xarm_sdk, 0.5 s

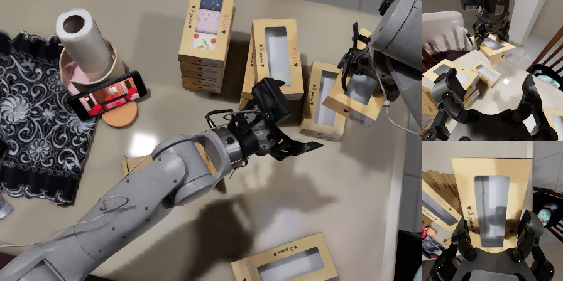R 591 -216 195, 22 -7 -97, -27 -96 1, 107. L 477 -100 225, 64 -74 -18, -75 -66 5, 121. Camera 227 14 884, 24 5 -97, 22 -98 0
right.set_servo_cartesian([591.3, -215.8, 195.5, 179.3, -13.5, -15.5])
right.set_gripper_position(753)
left.set_servo_cartesian([477.3, -99.7, 225.4, 164.3, -79.5, -33.2])
left.set_gripper_position(850)

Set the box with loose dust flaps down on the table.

right.set_servo_cartesian([597.3, -210.2, 164.4, 179.1, -17.7, -5.4])
right.set_gripper_position(718)
left.set_servo_cartesian([447.3, -47.8, 195.6, 178.0, -65.3, -50.2])
